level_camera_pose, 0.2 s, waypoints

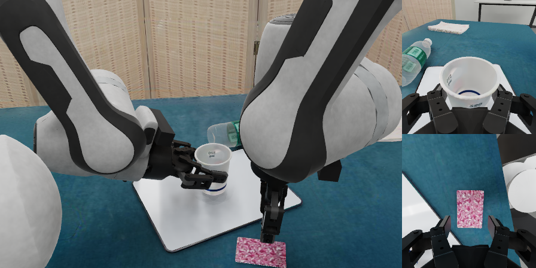R 109 443 445, -1 100 3, -14 2 -99, 55. L 24 447 595, 85 40 34, 37 0 -93, 62. Camera 522, 0 53 85, 100 0 0
R527611361499600503486502401055 L506612399585540534537500407062

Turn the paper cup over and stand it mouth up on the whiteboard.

R527613361500600500483500401055 L507614401585540535538500408062
